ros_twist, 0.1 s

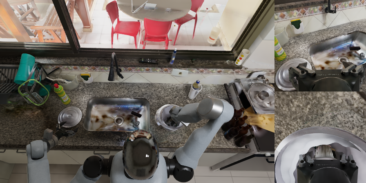R 395 -295 229, 23 -11 -97, -71 66 -25, 67. L 301 461 373, 76 -30 -58, -38 -92 -3, 102. Camera -157 19 1479, 56 -1 -83, 1 -100 2

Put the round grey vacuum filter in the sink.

right_twist: {linear: {x: 0.000, y: -0.003, z: -0.019}, angular: {x: -0.01, y: 0.02, z: 0.00}}
right_gripper: {position: 0.068}
left_twist: {linear: {x: 0.000, y: 0.000, z: 0.000}, angular: {x: 0.00, y: 0.00, z: 0.00}}
left_gripper: {position: 0.102}
